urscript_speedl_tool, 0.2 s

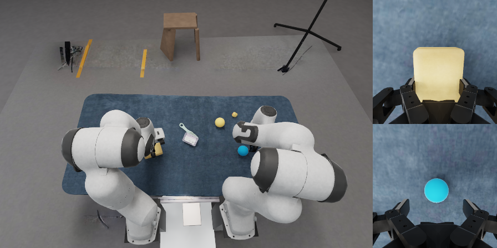R 356 1046 504, 0 100 1, 5 1 -100, 85. L -204 1120 492, -1 100 1, 33 1 -95, 61. Camera 1181, 0 86 52, 100 0 0

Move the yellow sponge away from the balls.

speedl(in_tool([0.000, 0.000, 0.000, 0.00, 0.00, 0.00]), a=5) # right
rq_move(1) # right
speedl(in_tool([-0.049, -0.027, 0.088, -0.01, 0.02, -0.01]), a=5) # left
rq_move(191) # left
